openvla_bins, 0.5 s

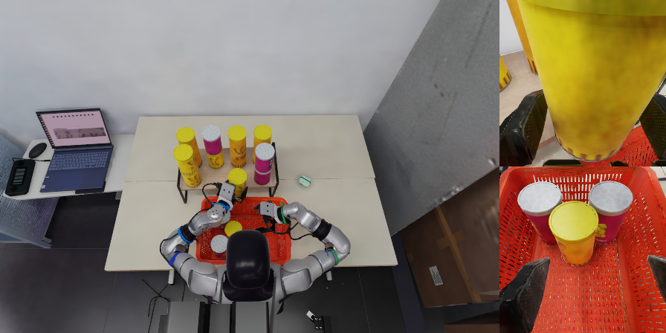R 22 202 1059, -82 28 50, 1 -86 50, 78. L -46 72 1091, 45 -63 64, 88 42 -21, 67. Camera 1174, 1 -51 -86

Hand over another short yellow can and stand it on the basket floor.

155 86 105 129 129 129 252 156 152 116 127 145 157 168
